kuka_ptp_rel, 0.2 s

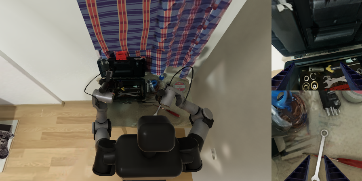R joints -58 -47 33 -119 -56 109 -5, 395 -159 89, 34 -3 -94, -35 -93 -9, 33. L joints -43 22 10 -119 20 100 85, 538 219 204, 80 -12 -59, -16 -99 -3, 103. Camera -28 55 1185, 43 -1 -90, -3 -100 -1

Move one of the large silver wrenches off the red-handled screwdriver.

R: PTP_REL {A1 -0.82, A2 0.52, A3 1.43, A4 4.15, A5 -4.65, A6 -0.51, A7 2.64}
R: GRIP(31.0)
